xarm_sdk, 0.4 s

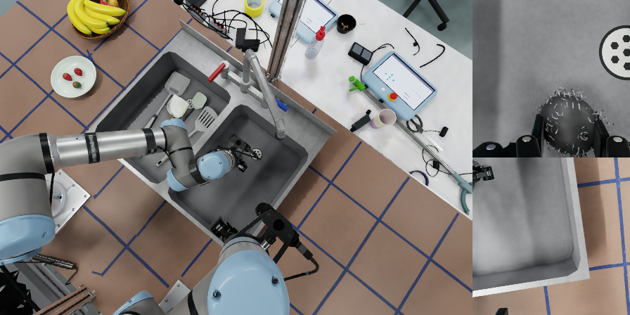R 423 -297 429, -1 0 -100, -11 -99 0, 88. L 622 -115 41, 34 0 -94, 2 -100 0, 38. Camera 492 -229 976, 13 12 -98, 64 -77 -1
right.set_servo_cartesian([423.5, -297.4, 428.9, 179.9, 0.5, -6.1])
right.set_gripper_position(848)
left.set_servo_cartesian([621.5, -115.3, 40.6, 179.8, -19.9, 1.3])
left.set_gripper_position(365)

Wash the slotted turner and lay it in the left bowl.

right.set_servo_cartesian([423.6, -297.5, 429.1, 179.9, 0.5, -6.1])
right.set_gripper_position(845)
left.set_servo_cartesian([621.5, -115.3, 33.6, 179.8, -19.9, 1.3])
left.set_gripper_position(0)
